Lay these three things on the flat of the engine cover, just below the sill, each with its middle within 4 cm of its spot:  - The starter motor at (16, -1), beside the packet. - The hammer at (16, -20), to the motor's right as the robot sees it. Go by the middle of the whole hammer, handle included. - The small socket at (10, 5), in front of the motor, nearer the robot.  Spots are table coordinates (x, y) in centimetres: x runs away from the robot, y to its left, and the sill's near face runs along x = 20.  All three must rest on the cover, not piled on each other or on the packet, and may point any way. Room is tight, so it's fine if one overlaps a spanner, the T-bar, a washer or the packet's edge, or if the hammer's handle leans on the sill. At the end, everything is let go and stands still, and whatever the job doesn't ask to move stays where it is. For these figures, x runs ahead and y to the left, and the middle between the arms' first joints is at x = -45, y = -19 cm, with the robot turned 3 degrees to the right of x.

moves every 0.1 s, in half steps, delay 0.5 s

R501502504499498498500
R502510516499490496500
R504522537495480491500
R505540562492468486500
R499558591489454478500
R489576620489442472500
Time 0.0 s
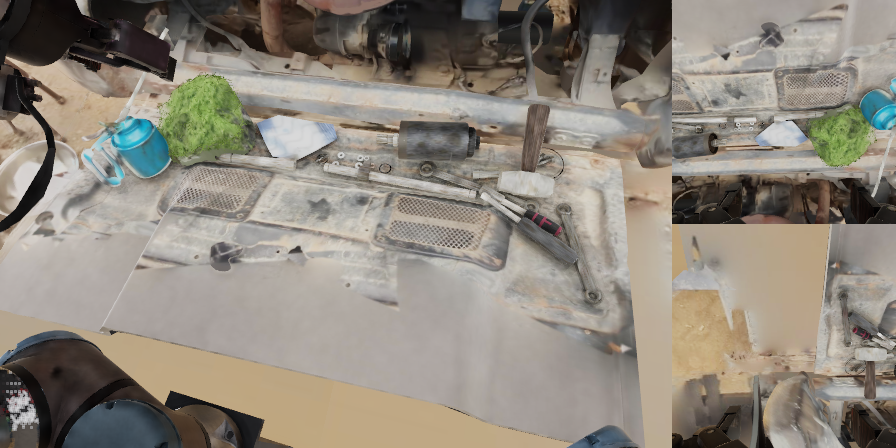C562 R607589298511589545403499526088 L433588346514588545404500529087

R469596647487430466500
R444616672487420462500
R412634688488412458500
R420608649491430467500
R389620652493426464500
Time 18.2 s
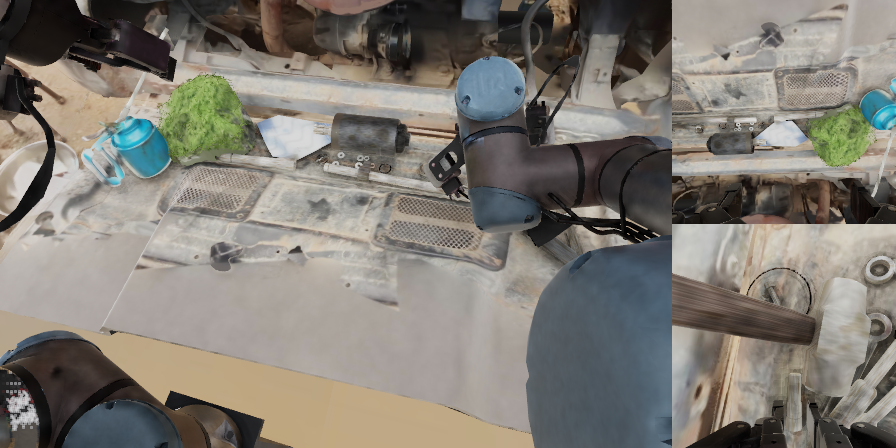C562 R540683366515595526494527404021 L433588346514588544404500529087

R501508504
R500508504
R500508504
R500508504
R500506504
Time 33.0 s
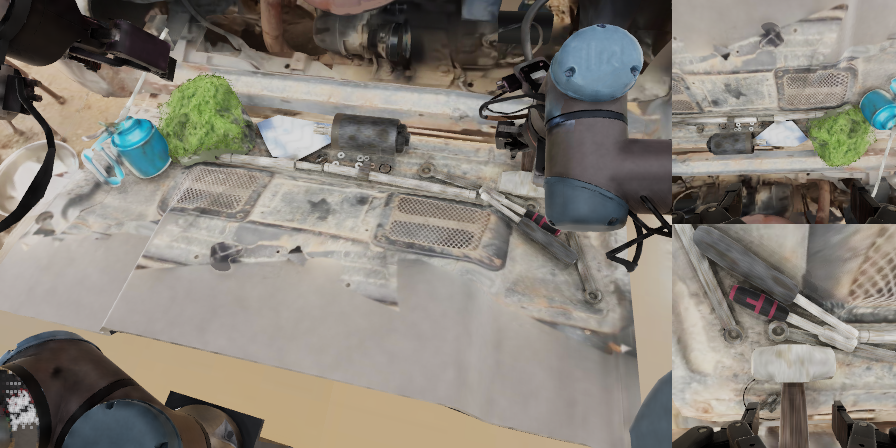C562 R558667361509594532404500527057 L433588346514588544404500529087

R503544514
R503542514
R502532512498500501460
R501522508500500500460
R502512506500500500460
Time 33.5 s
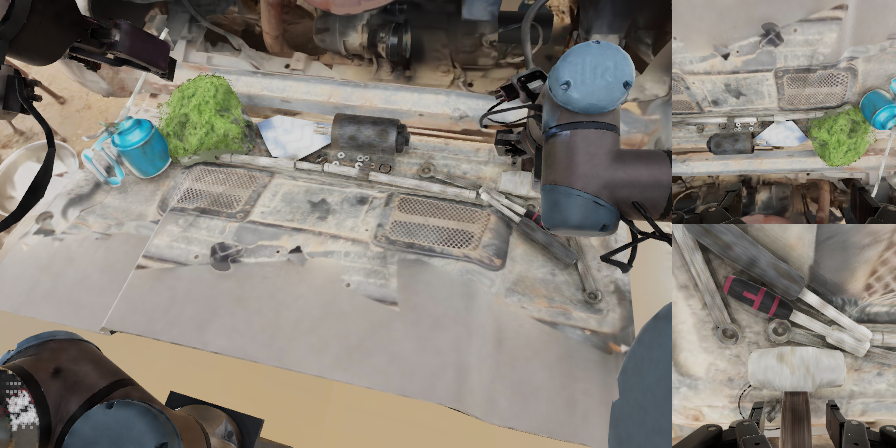C562 R558674363509594533403500526052 L433588346514588544404500529087

R501506504
R501504502500500500460
R501502502500500500473
R501502502500500500473
R500502500500500500473
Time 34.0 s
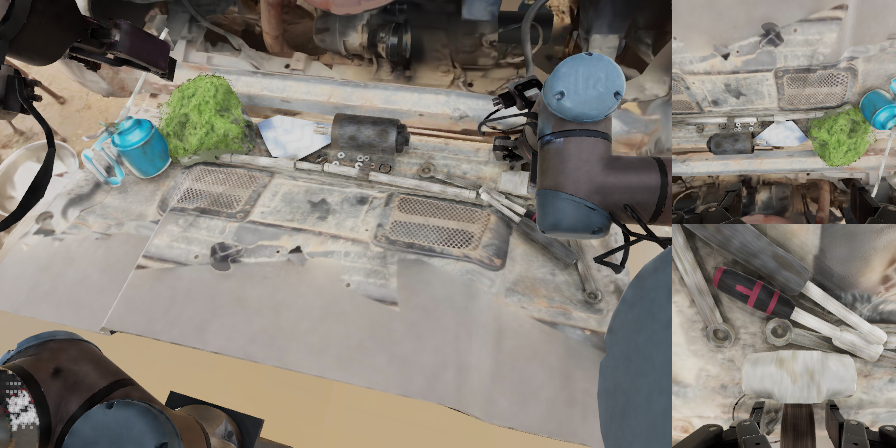C562 R559679365509594532403500526040 L433588346514588544404500529087

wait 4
R491474504
R481446505
R460428518
R440410534
R426408541
R417408547
R433428537
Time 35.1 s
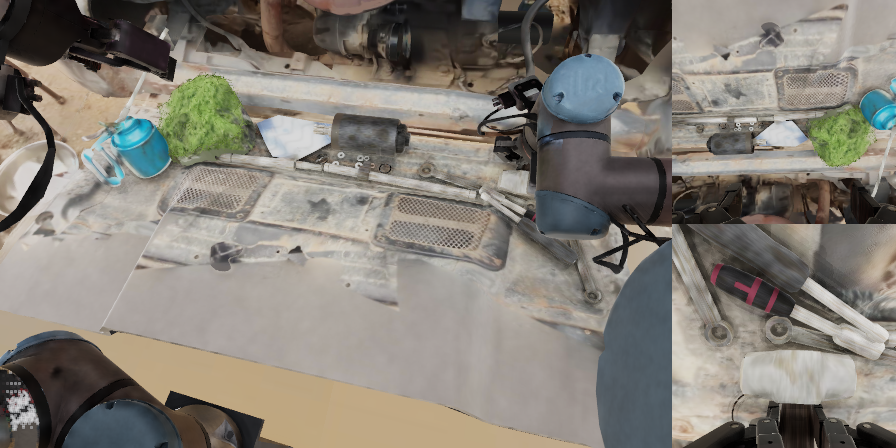C562 R558678365509594532403500526028 L433588346514588544404500529087

R453448527
R472466515
R487480510
R493486505
R495490504
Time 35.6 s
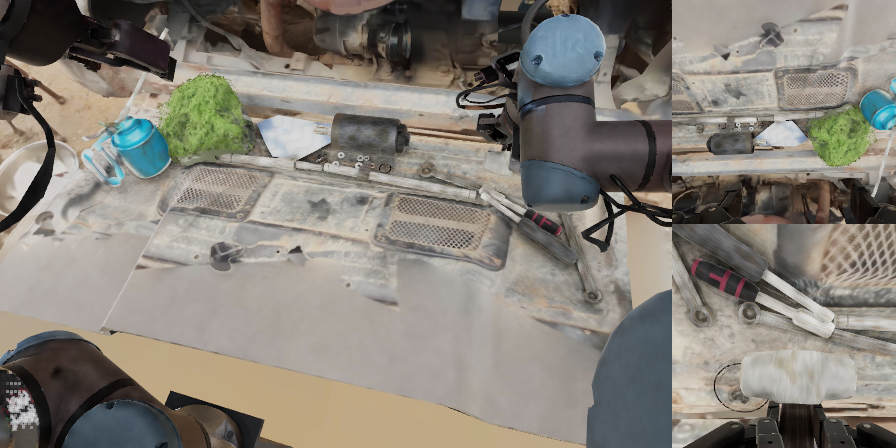C562 R549666370509594532403500526028 L433588346514588544404500529087

R497490503
R497490503
R499492503
R499492503
R495498508504500499490
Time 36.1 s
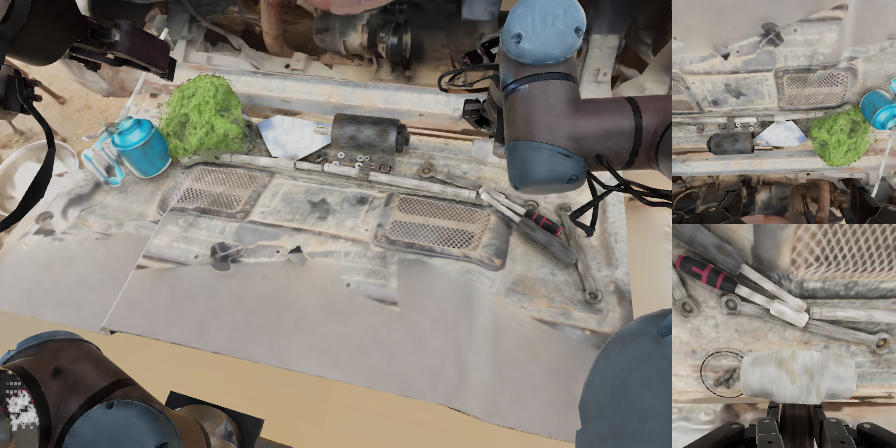C562 R546663371509594532403500526028 L433588346514588544404500529087

R480510521511500496490
R459528533521500494490
R441546542531500490490
R426556541537500490490
R424554536538500492490
R433544526532500494490
R453528516522500496490
R469516510515500499490
R485508506508500499490
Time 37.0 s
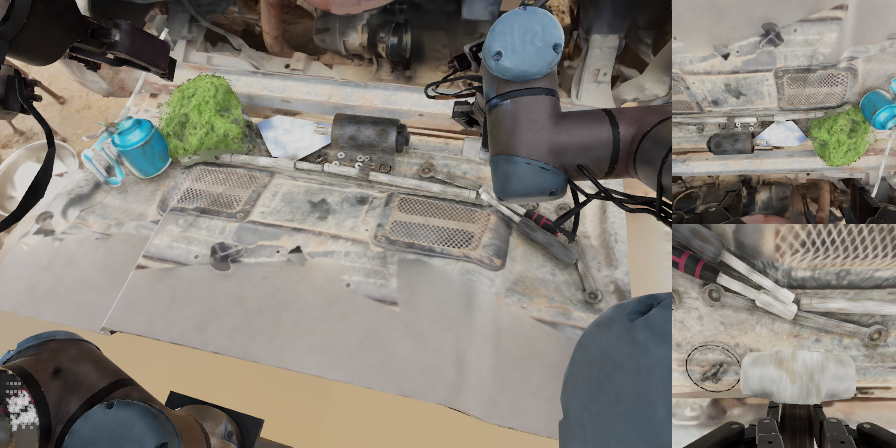C562 R541667375512591540403501526028 L433588346514588544404500529087

R493502503
R496500501
hold
hold
hold
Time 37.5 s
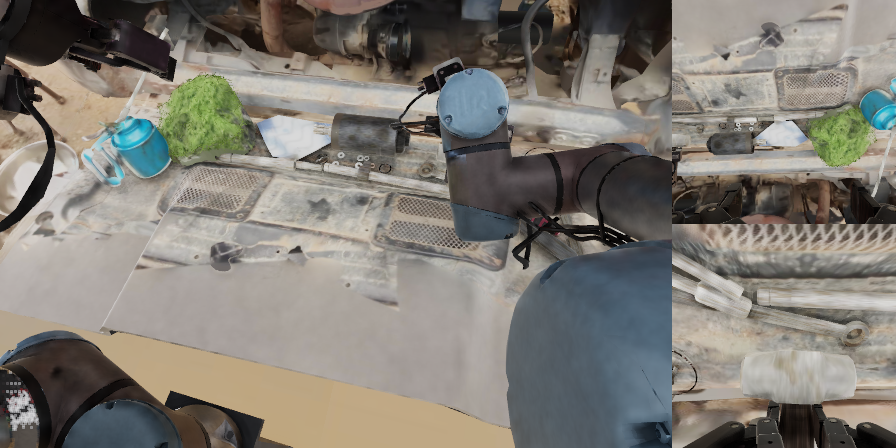C562 R533672378514584552404500526028 L433588346514588544404500529087

hold
R499508503
R500518504
R500528506
R501536508
R500530506500500500518
R502520506500500500518
R501510504500500500518
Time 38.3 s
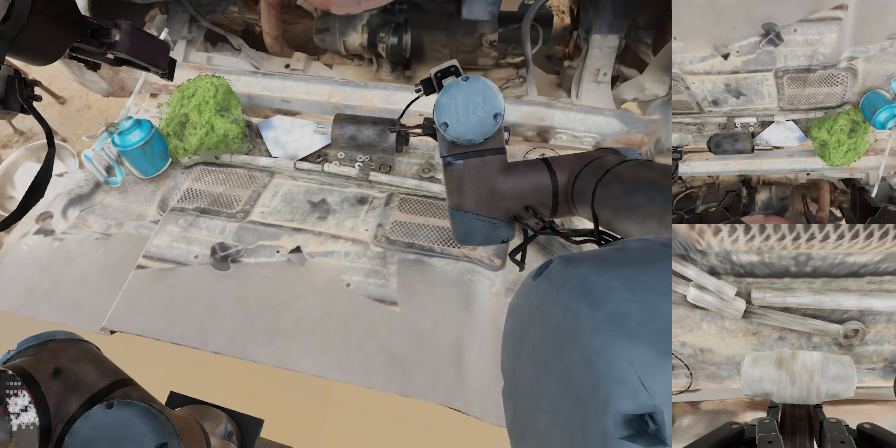C562 R533673379514584553403500526028 L433588346514588544404500529087

R501504504500500500518
R501502502500500500515
R503504501
hold
hold
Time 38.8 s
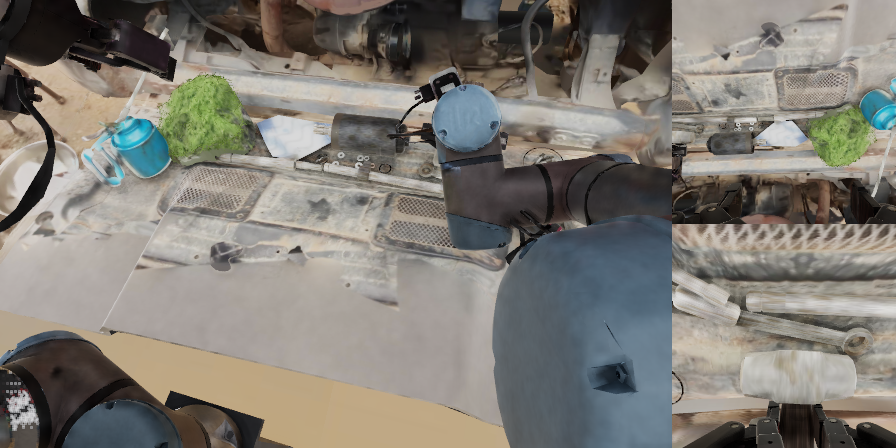C562 R532677379514584553403500526031 L433588346514588544404500529087

hold
hold
hold
hold
R496470484
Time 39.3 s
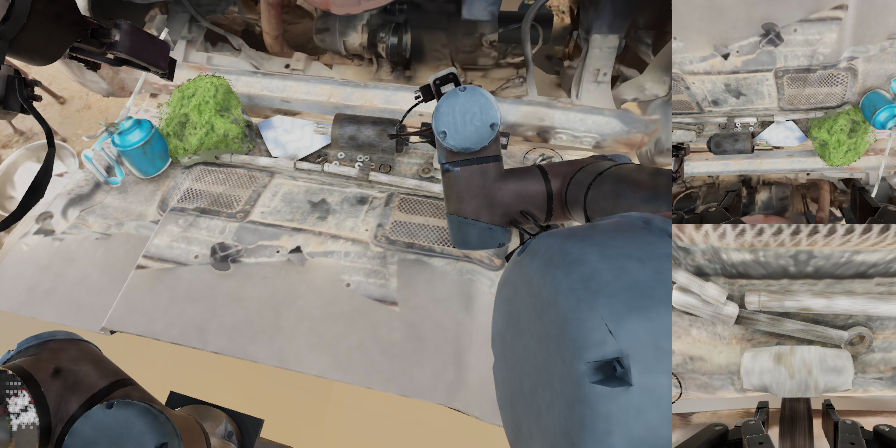C562 R533677380514584553403500526046 L433588346514588544404500529087

R490436469
R489402459500500500518
R486380452500500500518
R485370450500500500533
R485364450500500500533
R489394461500500500522
R492428473500500500515
R495458482
R496478491
R498486494
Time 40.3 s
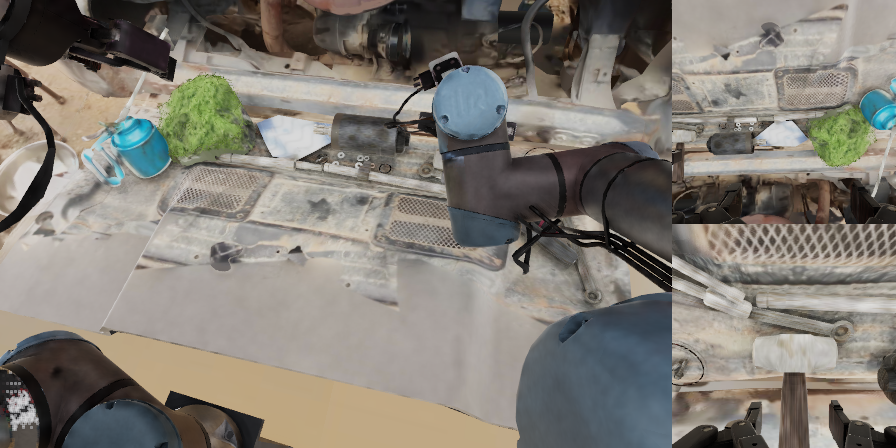C562 R531662374514584552403500526064 L433588346514588544404500529087

R497492497
R497494499
R497496499
R497496499
R498496501
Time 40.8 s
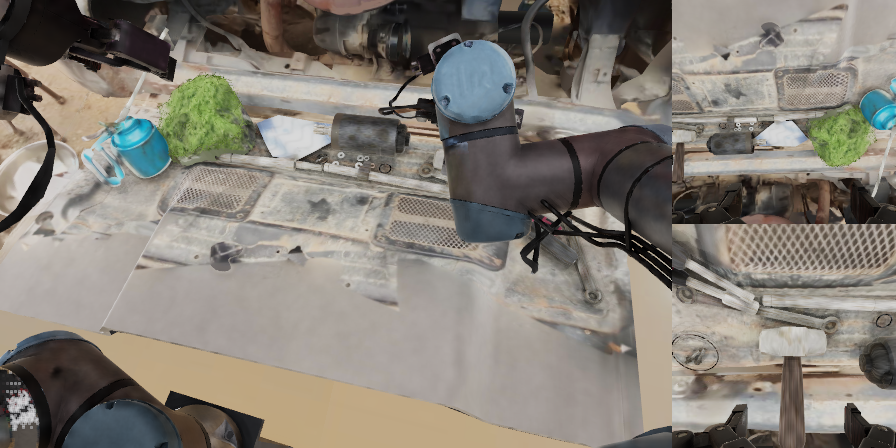C562 R530653371514584552403500526079 L433588346514588544404500529087

R500496500
R500496500
hold
hold
hold
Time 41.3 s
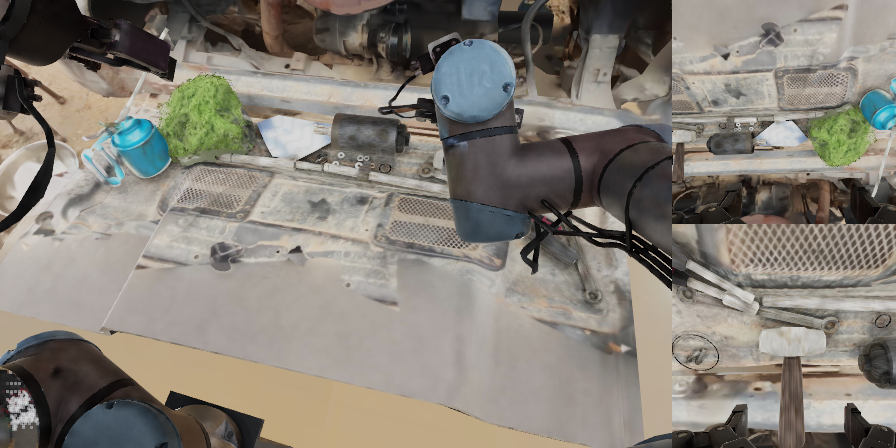C562 R530653371514584552403500526079 L433588346514588544404500529087

hold
hold
hold
hold
hold
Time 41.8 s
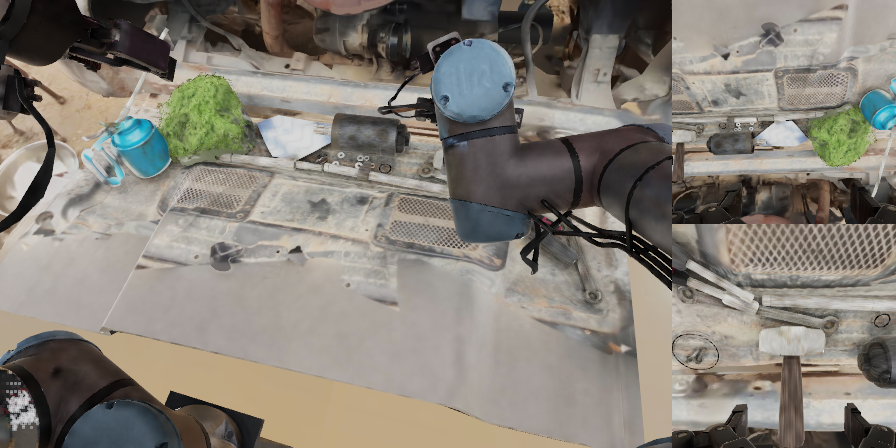C562 R530653371514584552403500526079 L433588346514588544404500529087

hold
hold
hold
hold
hold
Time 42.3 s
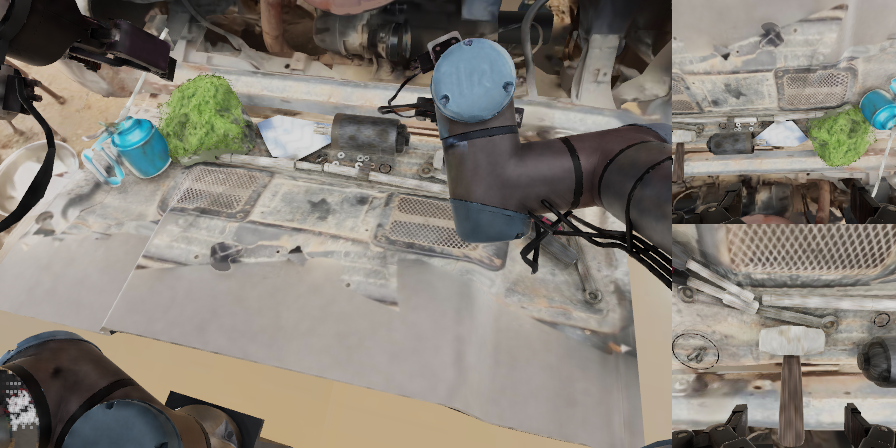C562 R530653371514584552403500526079 L433588346514588544404500529087

done
